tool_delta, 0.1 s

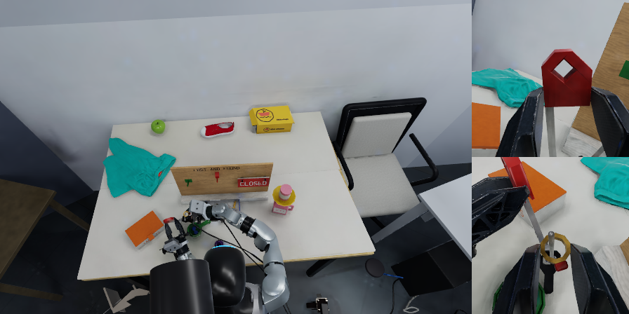R -205 1051 402, -89 45 9, 6 -8 100, 23. L -270 1044 365, -43 -33 84, 88 -36 31, 36. Camera 1177, -1 84 55, 100 1 0

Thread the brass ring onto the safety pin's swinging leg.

R499499501500500500492 L500500500500500500489
